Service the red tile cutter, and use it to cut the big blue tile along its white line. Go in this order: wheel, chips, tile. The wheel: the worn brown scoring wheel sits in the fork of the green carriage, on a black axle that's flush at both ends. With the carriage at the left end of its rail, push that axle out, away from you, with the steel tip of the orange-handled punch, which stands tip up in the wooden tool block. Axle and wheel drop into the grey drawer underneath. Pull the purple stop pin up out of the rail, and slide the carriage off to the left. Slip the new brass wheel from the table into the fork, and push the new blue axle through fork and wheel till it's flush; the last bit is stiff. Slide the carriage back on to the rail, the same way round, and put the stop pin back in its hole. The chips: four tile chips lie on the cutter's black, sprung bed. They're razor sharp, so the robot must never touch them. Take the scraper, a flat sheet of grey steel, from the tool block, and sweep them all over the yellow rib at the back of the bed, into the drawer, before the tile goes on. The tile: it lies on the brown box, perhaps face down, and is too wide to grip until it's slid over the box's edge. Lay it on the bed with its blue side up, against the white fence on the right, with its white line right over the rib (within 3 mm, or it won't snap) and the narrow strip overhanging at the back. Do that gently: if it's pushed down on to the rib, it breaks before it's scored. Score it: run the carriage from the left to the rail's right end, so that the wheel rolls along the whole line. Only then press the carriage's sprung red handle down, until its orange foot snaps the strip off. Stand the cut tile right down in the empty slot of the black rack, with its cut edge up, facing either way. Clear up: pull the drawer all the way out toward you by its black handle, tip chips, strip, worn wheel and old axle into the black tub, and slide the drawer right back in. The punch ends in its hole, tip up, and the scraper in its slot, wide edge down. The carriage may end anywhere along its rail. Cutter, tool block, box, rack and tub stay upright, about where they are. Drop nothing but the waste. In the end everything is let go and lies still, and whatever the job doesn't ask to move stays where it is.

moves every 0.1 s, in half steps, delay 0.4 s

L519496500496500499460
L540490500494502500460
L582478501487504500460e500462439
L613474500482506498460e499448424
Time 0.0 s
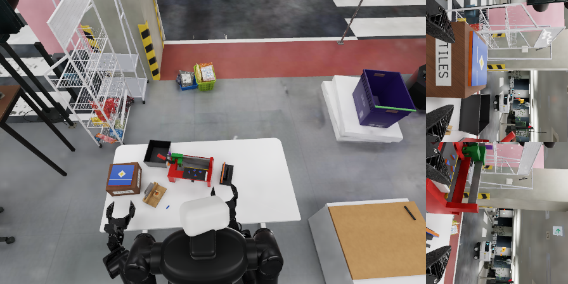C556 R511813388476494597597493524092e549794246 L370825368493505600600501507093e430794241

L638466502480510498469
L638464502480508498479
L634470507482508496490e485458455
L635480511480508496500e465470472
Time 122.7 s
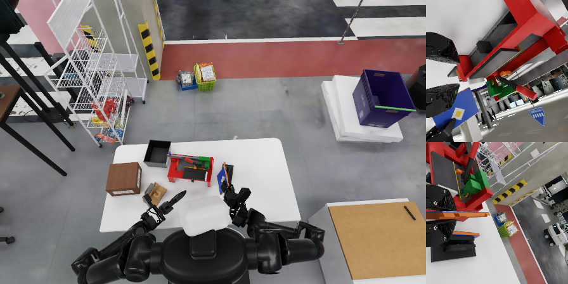C556 R519814394485537592594534501010e605776300 L460828380559523577558421480031e376774268

R505528544504514487491 L524544531532476565500
R500516525502508494491e465522499 L526548544530478564500
R501506511e482514490 L524538562517486539500
R503502503 L521528574506494514500e568536544
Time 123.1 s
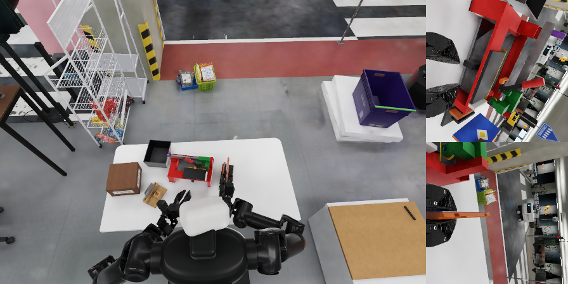C556 R522822411512527596599502487010e590786308 L462836384530525592592467479031e390787266

R504500501 L508512561503498505500e545522531
L503508539
L498504518
L500500508
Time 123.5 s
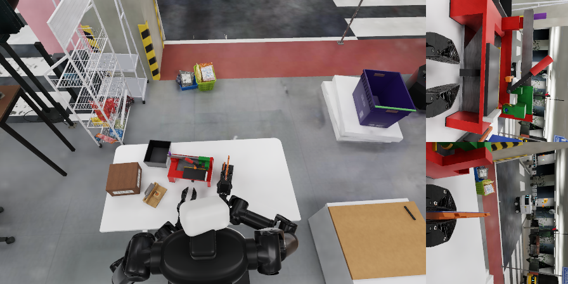C556 R522824414516526595599500484010e585790309 L466843395514518597599499486031e405797270

hold
hold
hold
R502512501504500499491
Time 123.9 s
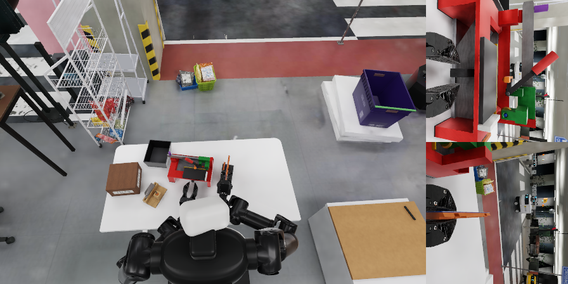C556 R522824414516526595599500484010e584790309 L467844400513518598599500487031e410800274

R501524503509500499491
R501540498506500500491
R499542496
R501540496
R499534497
R498524499
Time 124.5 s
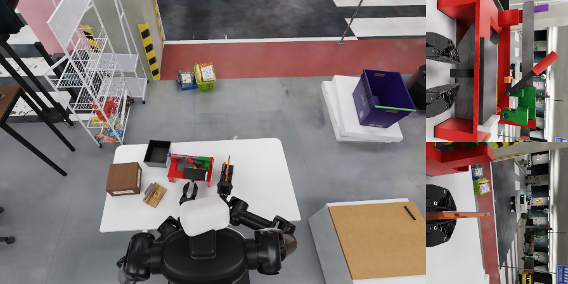C556 R522827415516521596599501483010e582791308 L467844400513518598599499487031e410800274

R499516497
R500506500
hold
hold
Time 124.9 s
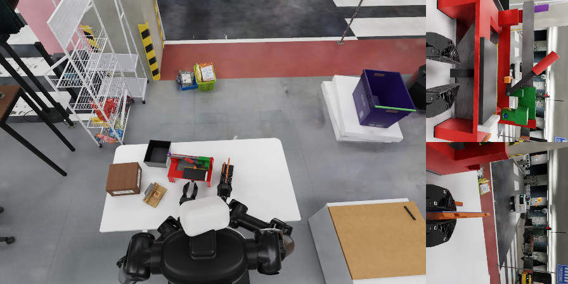C556 R522834414516521596599500483010e580793307 L467844400513518598599499487031e410800274

hold
R499500497501498498519 L502502507
R499500497501498498519 L502504513
R501500498500500500516 L504506528
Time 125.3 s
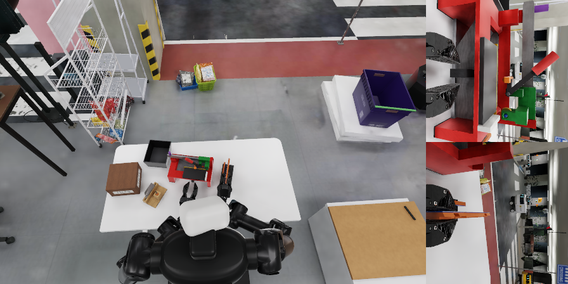C556 R523835415516521596599500483010e579793307 L467844400513518598599499487031e410800274

R500500500500500500506 L504508541
R498494487 L503504543
R494488471 L503504539
R489478442 L501504523
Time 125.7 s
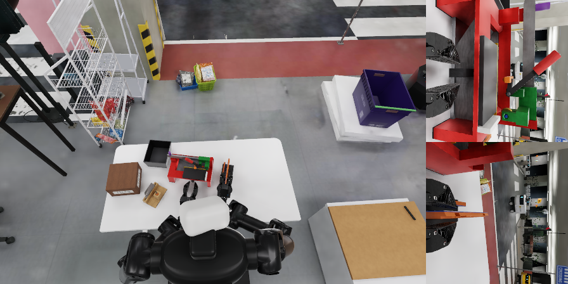C556 R522835414516521597599500484026e580793306 L467845403513518597599499487031e411800276

R485470420 L500502515
R480460410494478498500 L500502506500500500469
R479454407490458497500e604444455 L501498504500500500469
R489450417487440496540e631404464 L500498500500500500478
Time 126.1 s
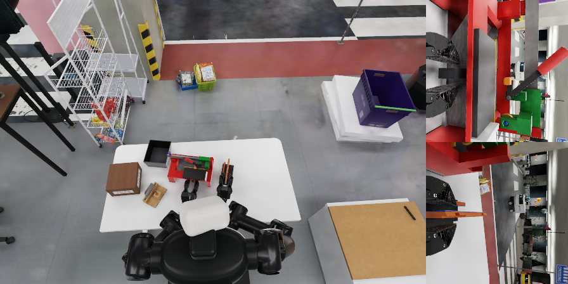C556 R522832409517520596599500483026e584792304 L468846410513518598599500487031e414801281

R487450422482430496540 L500498500502500501485
R496444434485428493534 L500498500502500501485
R491442434487428494516 L500498500500500500485
R495448442488438492506 L500498492
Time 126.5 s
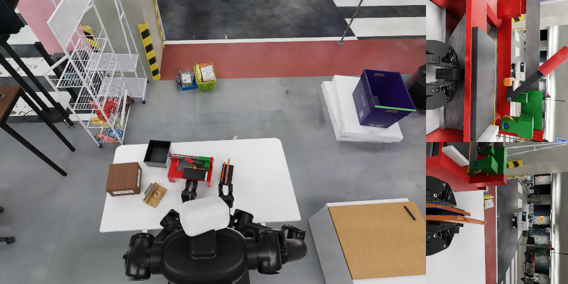C556 R517824391490527596599498511035e599780299 L468847411513518597599500487016e415801282

R499452451490446493500 L497498482
R499466468495462496500 L494500460
R503478484497478497500 L493500443
R500490494499490497500 L494500433
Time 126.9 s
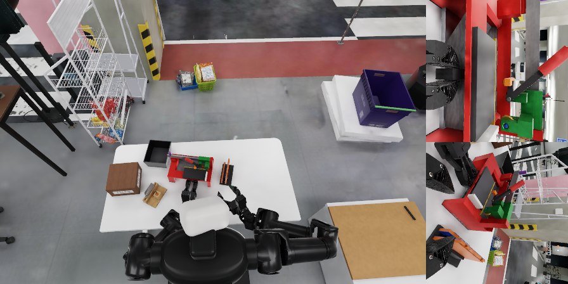C556 R515814377446538575581499559069e619753296 L468846411513518597599500487016e414801281

R501494503 L494498433
L494500433
L494498433
L492498432
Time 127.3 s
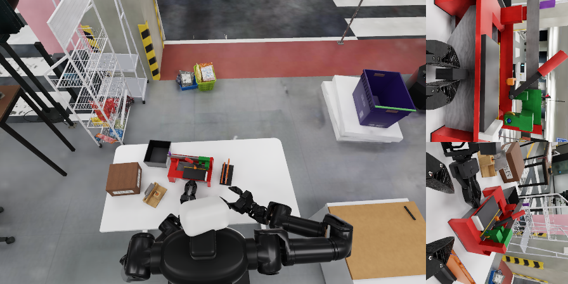C556 R514809372433542562568500573069e623740295 L466846401513518598599500487016e411800275

L492498432
L492500432
L494500433e490484451
L495498442e495486456
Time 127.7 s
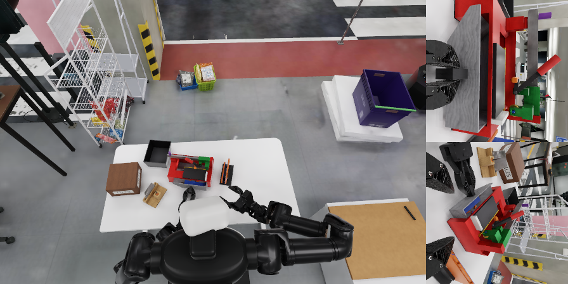C556 R514809372433542562568500574069e623740295 L465846388513518598599500487016e407797266

L492498451
L493494468
L496498480
L499496491
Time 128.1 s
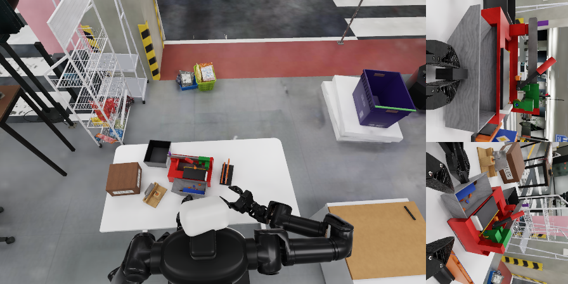C556 R514809372433542562568499574069e623740295 L464847375513519597599500487016e404794259

L499496497
L500496500
L500496500
L500494500
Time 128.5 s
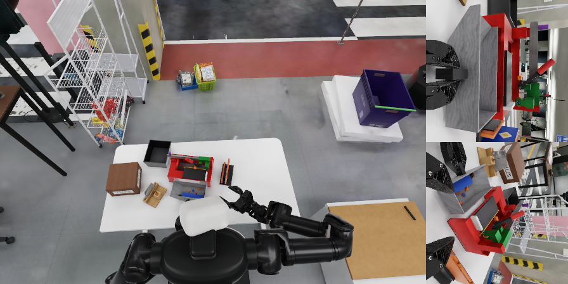C556 R514809372433542562568499574069e623740295 L463847371513519597599500487016e403793255

L500494500
hold
hold
hold
hold
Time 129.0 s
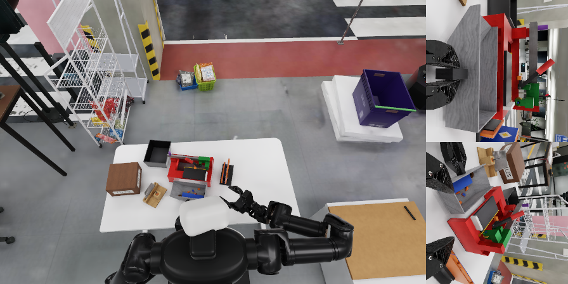C556 R514809372433542562568499574069e623740295 L463846371513518597599500487016e402793255

L492482493500502500490
L485464489500506500490
L467428492500510500490
L455396496500512500490
L449376515503508499490
L451376529505504497490e431434506
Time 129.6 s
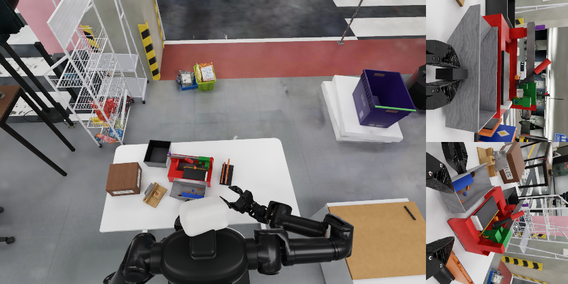C556 R514809372433542562568499574069e623740295 L461843369515518597599499485016e397789254

L450376539507500498490e442438511
L449378541505500497490
L455384557501500496490
L463388572499500496490
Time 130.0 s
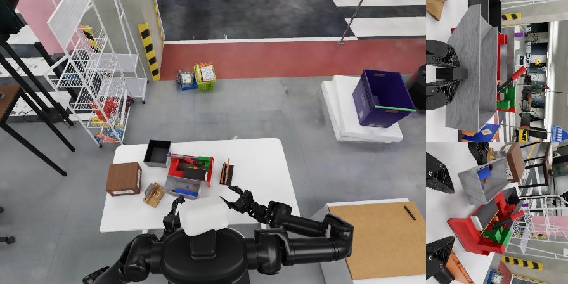C556 R514809372433542562568499574069e623740295 L452821372520517596598498480016e382776256

L474404595496498492490e479486552
L483416612494498492490e500520561
L491432627490496486490
L497440637486492483490
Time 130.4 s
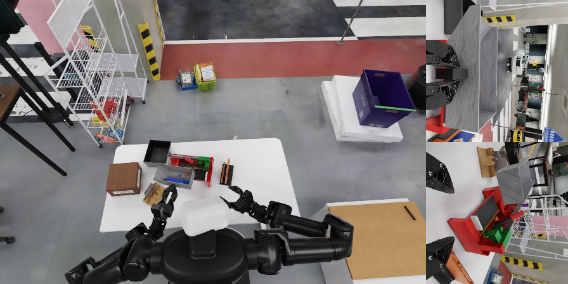C556 R514809372433542562568499574069e623740295 L443800382520518596598493481016e372767263

L504456640482488478490
L511464638480486471490
L517478638473482464490
L521486639470478461490e605538646
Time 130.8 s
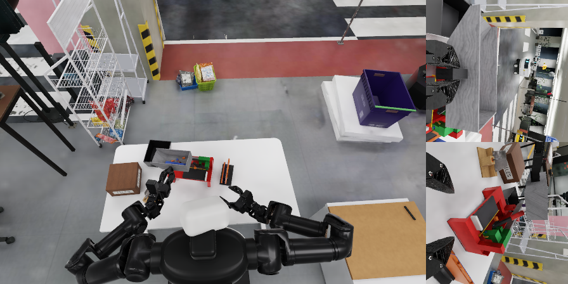C556 R514809372433542562568499574069e623740295 L441791405519528594597483486016e374771279

L517502619474480456490e597526612
L510518595478480451490
L488544559483480453490
L480550536490482453490
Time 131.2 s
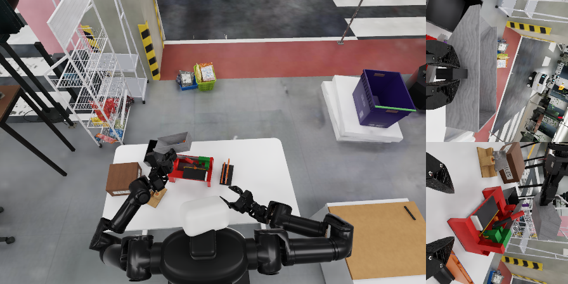C556 R514809372433542562568499574069e623740295 L442788432514543589591460505016e388781302

L470540516498484453490
L463522509504484455490
L457504503508484454490
L456498499510486455490
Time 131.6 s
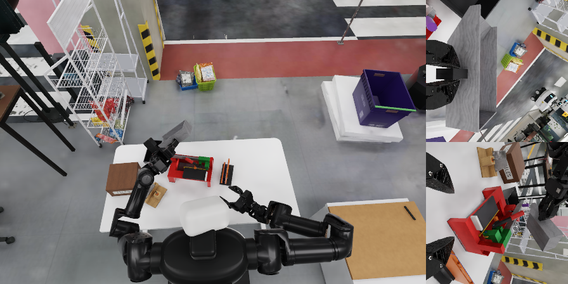C556 R514809372433542562568499574069e623740295 L442794445518548586572434522016e400786313

L454504492514488454490
L454512487518488455490
L457522484516490461490
L462520486515492467490
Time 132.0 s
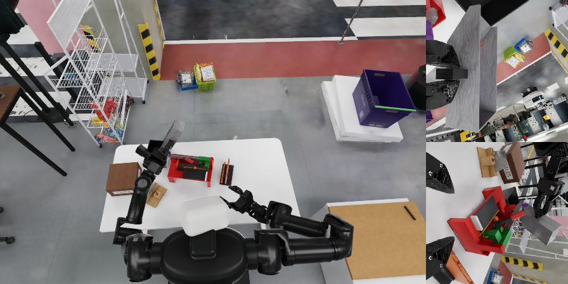C556 R514809372433542562568499574069e623740295 L434796446522537590544414524016e404791306

L471514491509494478490
L483510493505498485490
L495502496502500492490
hold
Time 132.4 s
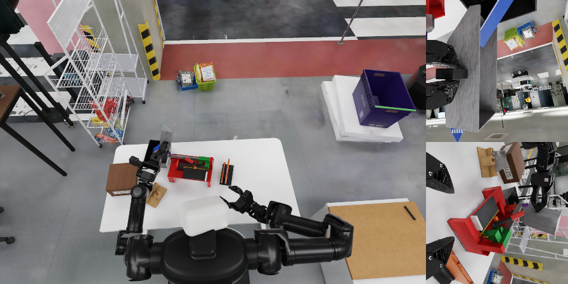C556 R514809372433542562568499574069e623740295 L426798444524518595517402514016e406796298

hold
hold
hold
hold
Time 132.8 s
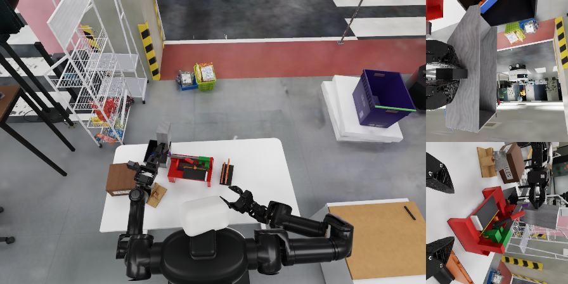C556 R514809372433542562568499574069e623740295 L424799443523515596512401512016e407797295

hold
hold
hold
hold
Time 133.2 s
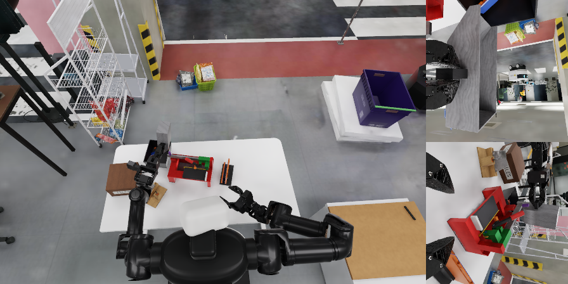C556 R514809372433542562568499574069e623740295 L424799443524515596511401512016e407797295

L500482500
L500466500
L503430503501500503490
L503404503500500506490
L537408510489510541490
L569430515477520572490
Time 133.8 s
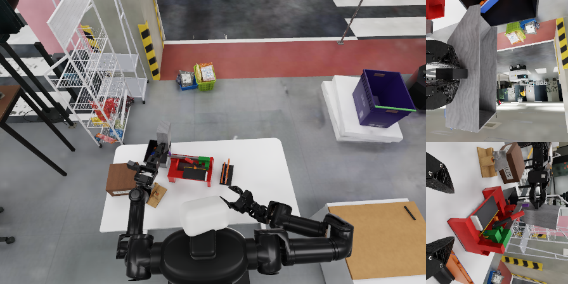C556 R514809372433542562568499574069e623740295 L424797443524515596511401513016e406796297

L582442501482524584490
L572454483490524585490
L545490443507524578490
L522506410526526569490
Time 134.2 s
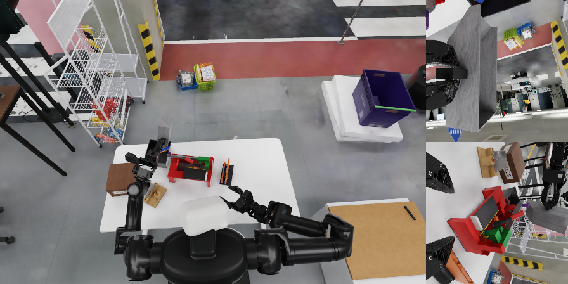C556 R514809372433542562568499574069e623740295 L431784444524532592537410522016e402791303

L504538382530524564490
L505544370529524562490
L503542365527520553490
L501540364526518544490e448462352
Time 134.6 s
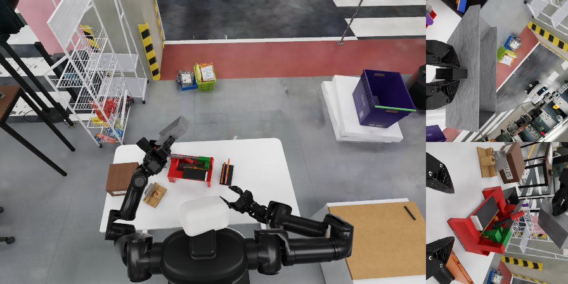C556 R514809372433542562568499574069e623740295 L440778435517538591582443509016e392782305

L505548363521514532490e469458354
L503550363518508522490
L514568370512506516490
L521584379507504513490
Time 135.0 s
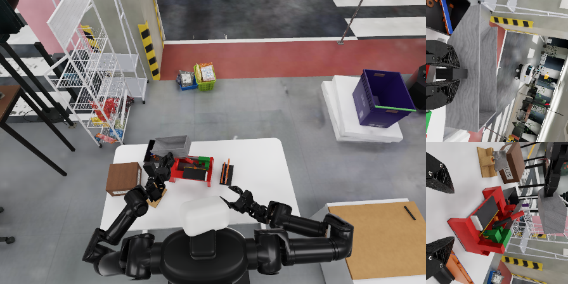C556 R514809372433542562568499574069e623740295 L440785409519524595597480486016e379778279

L534606404500502506490
L543622423495502503490
L548626442495500503490e569550455
L551626451495500503490e577556463
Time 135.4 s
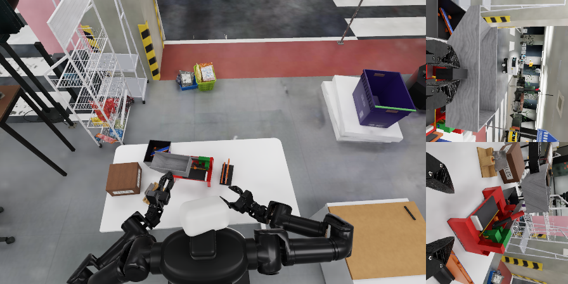C556 R514809372433542562568499574069e623740295 L442795385520513597598496480016e378772256

L552628462494498500490
L552626468496500501490
L546612487
L539602502497500501490
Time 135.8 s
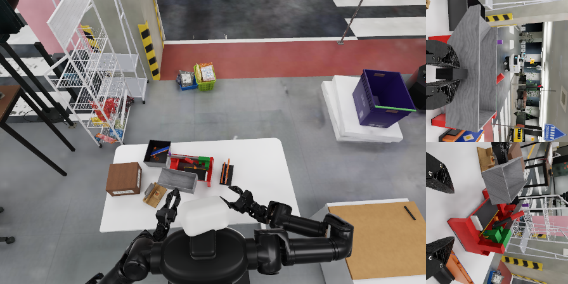C556 R514809372433542562568499574069e623740295 L451819372520516597598499480016e388778247

L526566512
L518542508e539524510
L509516505e522512503
L501504503
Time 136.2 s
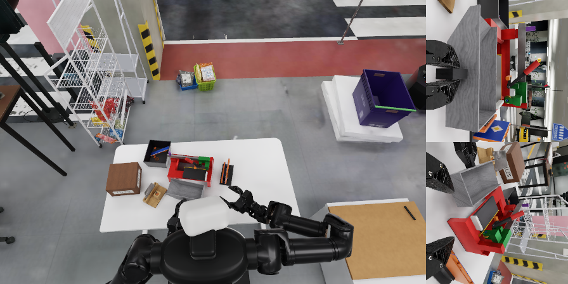C556 R514809372433542562568499574069e623740295 L459842369520518596598500480016e401788246

L499494504
L499494504
L499494502
L499496502
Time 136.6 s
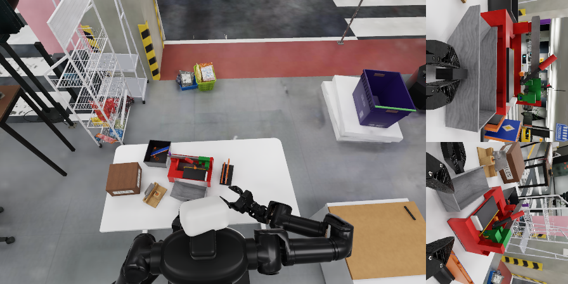C556 R514809372433542562568499574069e623740295 L462848370520519596598500480016e407792248

L499496502
hold
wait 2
L501498511
L502498520
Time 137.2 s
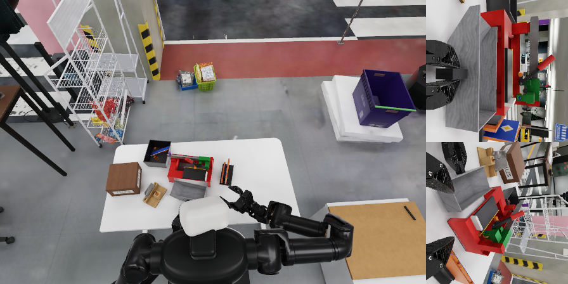C556 R514809372433542562568499574069e623740295 L462847370520518596598500480016e407792248

L503498524
L501500523
L500502519500496500490
L500502513
L505502510500492500490
L510504509500490500490
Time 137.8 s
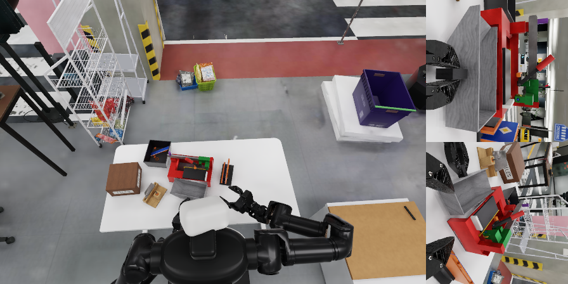C556 R514809372433542562568499574069e623740295 L462846374520518596598500480016e408793250

L509504505499494497490
L506504502
L503504499
hold
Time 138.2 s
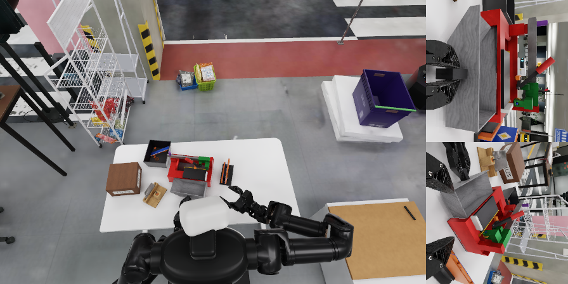C556 R514809372433542562568499574069e623740295 L462846377515517597599500485016e410794251

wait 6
L505498512502498501490
L507496523506498500490
L505496531506498500490
L503498530
L505496531502500501490
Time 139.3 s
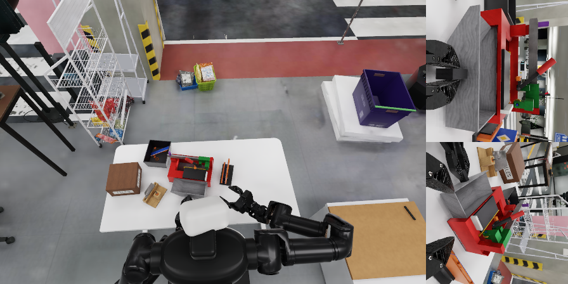C556 R514809372433542562568499574069e623740295 L463847378514518597599500486016e412796252

L505498531504500499490
L502500520
L500498508
hold
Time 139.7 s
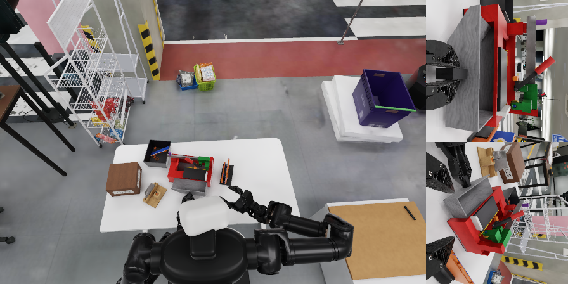C556 R514809372433542562568499574069e623740295 L464846383513515598599500487016e415798255

hold
L499500502497500501490
L499502502494500500490
L500500508
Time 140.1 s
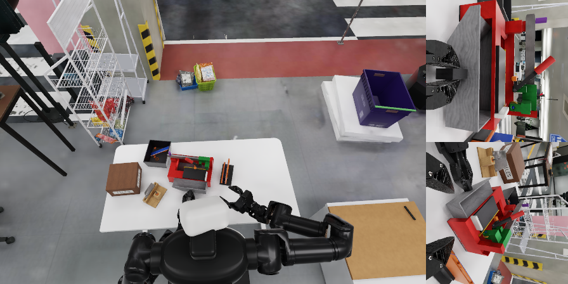C556 R514809372433542562568499574069e623740295 L465847386513514598599500487016e416799257

L500498513497500501490
L500498521
L500498525
L505498545
L506500561497500501490e505512552
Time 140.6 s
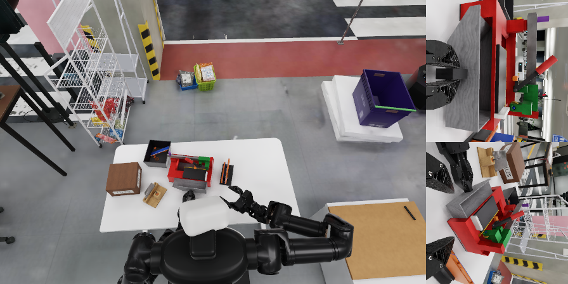C556 R514809372433542562568499574069e623740295 L465847387513517598599500487016e416799258

L507498571e506512561
L507498569
L508500561
L508498555
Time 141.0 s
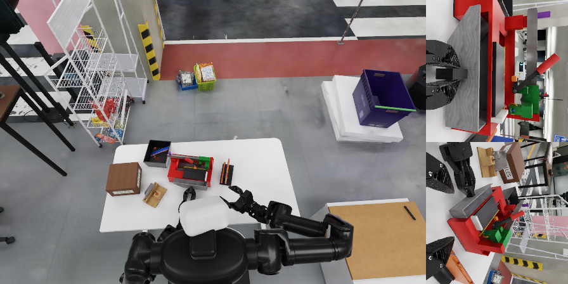C556 R514809372433542562568499574069e623740295 L466846395513518598599499487016e417800264

L506500542
L502500532
L501502517e492498525
L500500506e487498515
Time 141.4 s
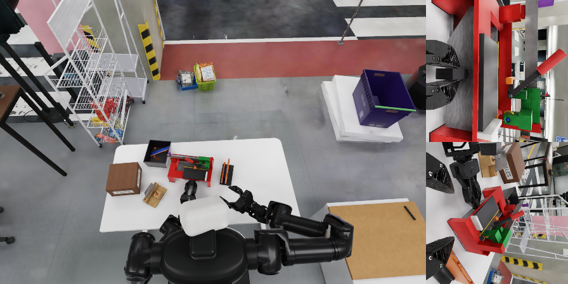C556 R514809372433542562568499574069e623740295 L468846407514518597599500486016e419802273

hold
hold
hold
hold
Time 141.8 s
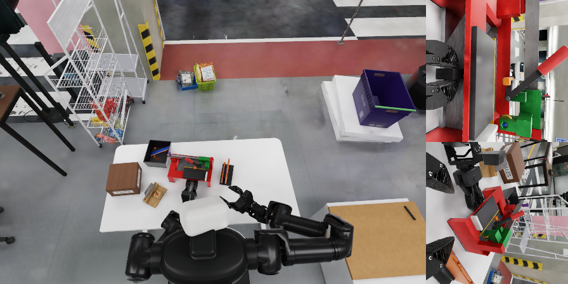C556 R514809372433542562568499574069e623740295 L468846411513518598599500487016e420803278

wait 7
L497500501500500500540
L497500501500500500540
L497500501500498500540
L498502499500498500531
L496496480500500500518e481496488
L494488460500500500510e469492471
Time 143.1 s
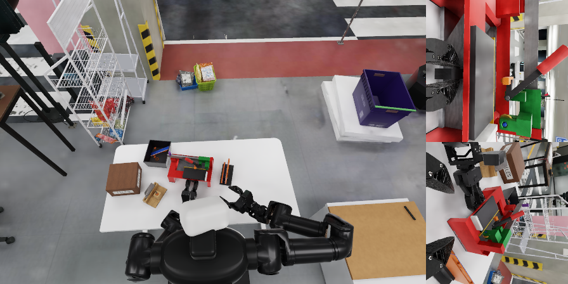C556 R514809372433542562568499574069e623740295 L468846411514517598599500486038e419803278

L493478431
L492472412
L493478429
L496488453
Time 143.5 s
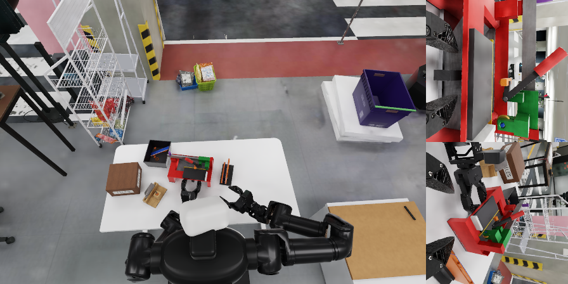C556 R514809372433542562568499574069e623740295 L467844408513517598599500487069e417802275

L498494479
L501502490
L501502498
hold
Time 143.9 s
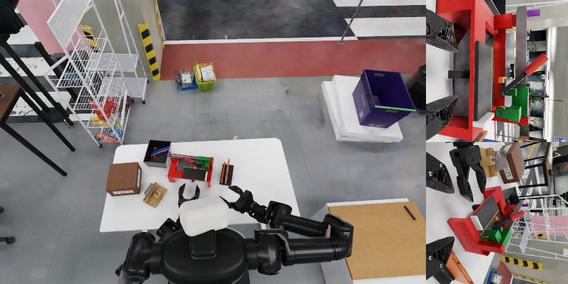C556 R514809372433542562568499574069e623740295 L466839395513517598599499487069e410799267

hold
hold
hold
hold
